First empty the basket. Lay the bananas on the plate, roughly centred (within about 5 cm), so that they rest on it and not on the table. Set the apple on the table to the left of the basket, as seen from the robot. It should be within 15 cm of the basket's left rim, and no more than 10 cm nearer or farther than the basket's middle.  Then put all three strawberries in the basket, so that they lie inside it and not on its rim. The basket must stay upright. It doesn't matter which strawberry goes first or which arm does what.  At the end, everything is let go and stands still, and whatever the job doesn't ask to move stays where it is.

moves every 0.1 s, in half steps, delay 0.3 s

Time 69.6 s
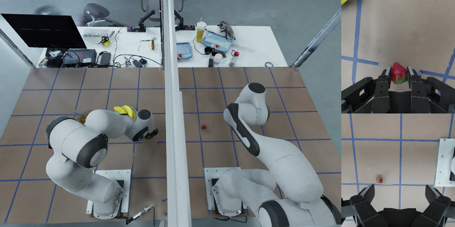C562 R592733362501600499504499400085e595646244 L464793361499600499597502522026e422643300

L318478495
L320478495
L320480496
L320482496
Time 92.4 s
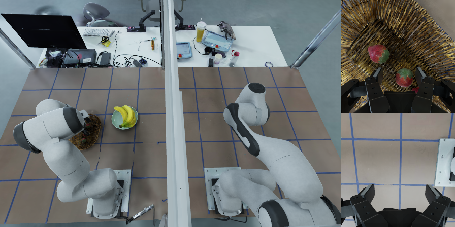C562 R592733362501600499504499400085e595646244 L352804373500600500568499427057e393651317

L498452500
L497406494
L499366490
L501348480502500502528
L507346473502500502528
L508374469502498502527
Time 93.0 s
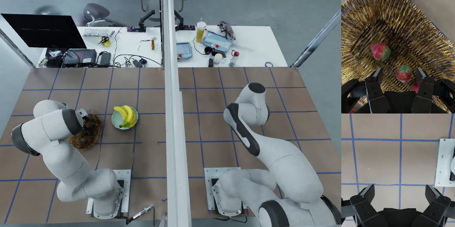C562 R592733362501600499504499400085e595646244 L351798373501600499568498426057e394648312

L508402469502498504514
L505446479
L502478486
L497500492
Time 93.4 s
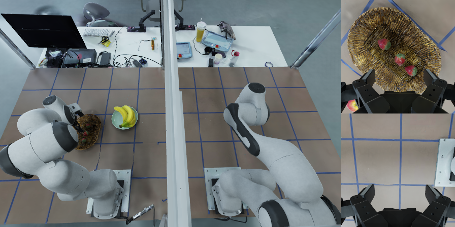C562 R592733362501600499504499400085e595646244 L351776371502600500567498426084e398641293

L493508495497498504500
L492508499497498504500
L490506501497498506500
L490504501
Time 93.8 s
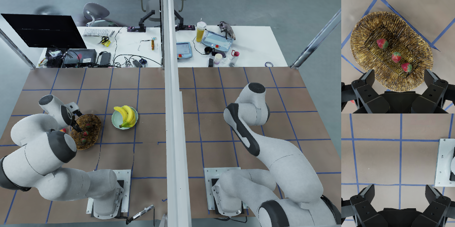C562 R592733362501600499504499400085e595646244 L353770369502600501567499426085e400639285

L492504503
L495504505
L497504504
L497504504
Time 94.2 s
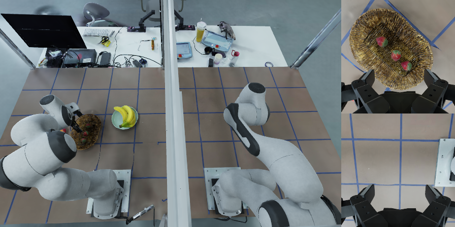C562 R592733362501600499504499400085e595646244 L352771368500600500568500427085e400639285

L497504506
L497504504
L497504504
L499502504
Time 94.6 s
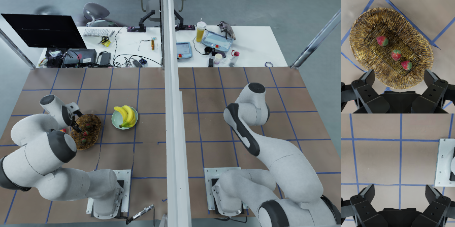C562 R592733362501600499504499400085e595646244 L352771368500600500568500427085e400639285

L499500504
L499498504
hold
hold
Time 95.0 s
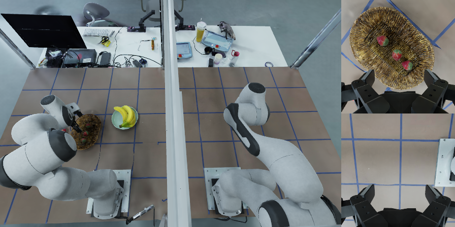C562 R592733362501600499504499400085e595646244 L352771368500600500568500427085e400639286

hold
hold
hold
hold
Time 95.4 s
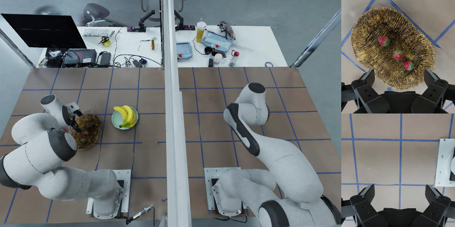C562 R592733362501600499504499400085e595646244 L351771369499600500568500427085e399639286

hold
hold
hold
hold
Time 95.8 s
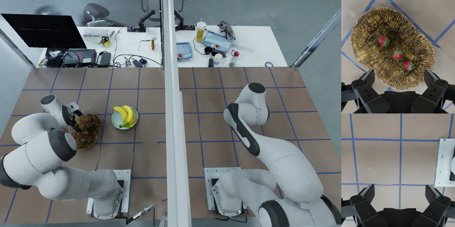C562 R592733362501600499504499400085e595646244 L351771369499600500568500427085e399639286

hold
hold
hold
hold
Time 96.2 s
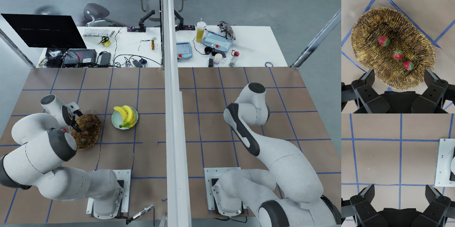C562 R592733362501600499504499400085e595646244 L351771369499600500568500427085e399639286

hold
hold
hold
hold
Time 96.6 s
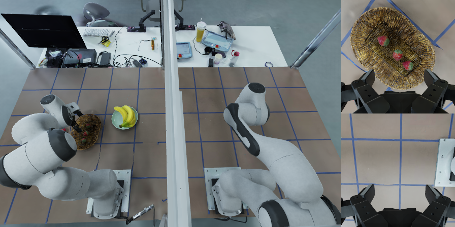C562 R592733362501600499504499400085e595646244 L351771369499600500568500427085e399639286

done
